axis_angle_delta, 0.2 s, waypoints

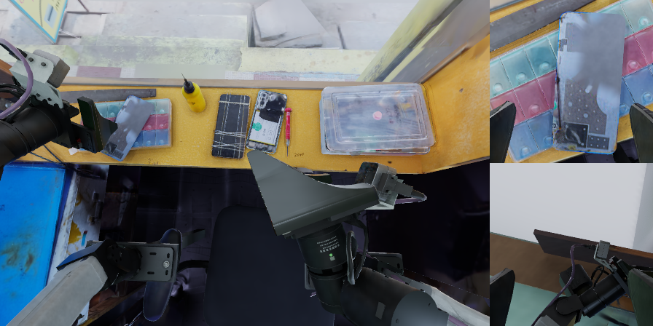R 179 -30 293, 89 38 25, 25 4 -97, 86. L 294 308 121, 72 -23 -65, -33 -94 -3, 86. Camera 115 -21 570, 21 3 -98, 4 -100 -3

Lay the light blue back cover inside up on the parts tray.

right position: 0.0 0.0 0.0; rotation: -0.95 0.31 -0.04 0.1; gripper: 8.7
left position: -1.1 -0.9 1.0; rotation: -0.53 0.22 -0.82 3.6; gripper: 8.7
